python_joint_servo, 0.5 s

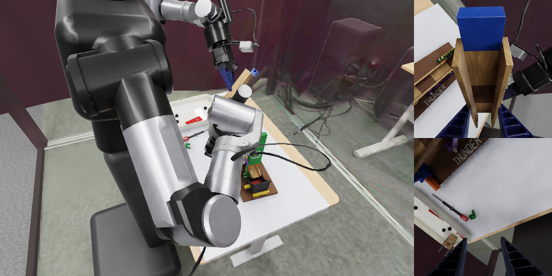R joints -12 -54 26 -137 -64 77 8, 204 -103 203, 5 45 -89, -69 -63 -36, 43. L joints -49 61 -41 -111 107 55 86, 327 2 339, -2 -82 -58, -64 -44 64, 34. Camera -19 -605 821, 26 64 -72, 92 -38 0
right.servo_j([-0.201, -0.946, 0.462, -2.392, -1.113, 1.341, 0.146])
right.gripper.move(0.043)
left.servo_j([-0.849, 1.057, -0.716, -1.942, 1.872, 0.955, 1.509])
left.gripper.move(0.034)

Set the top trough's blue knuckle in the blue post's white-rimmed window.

right.servo_j([-0.318, -0.825, 0.714, -2.407, -0.839, 1.473, 0.162])
left.servo_j([-0.904, 1.021, -0.785, -1.856, 1.897, 0.964, 1.186])
left.gripper.move(0.001)
